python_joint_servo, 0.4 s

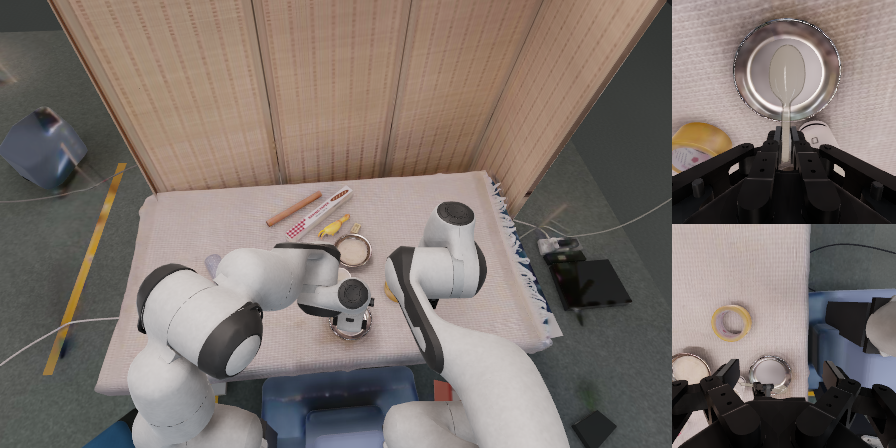R joints 0 -40 0 -153 1 112 44, 327 -246 308, -2 0 -100, -100 -2 2, 85. L joints -9 12 -29 -143 62 163 48, 383 -81 95, 34 -5 -94, 14 99 0, 8. Camera -92 -16 1228, 56 -1 -83, 0 -100 1
right.servo_j([0.003, -0.704, 0.008, -2.673, 0.010, 1.951, 0.766])
right.gripper.move(0.085)
left.servo_j([-0.150, 0.204, -0.508, -2.504, 1.089, 2.846, 0.839])
left.gripper.move(0.008)

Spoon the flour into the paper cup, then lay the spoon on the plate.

left.servo_j([-0.211, 0.326, -0.432, -2.448, 1.323, 2.848, 0.632])
left.gripper.move(0.000)
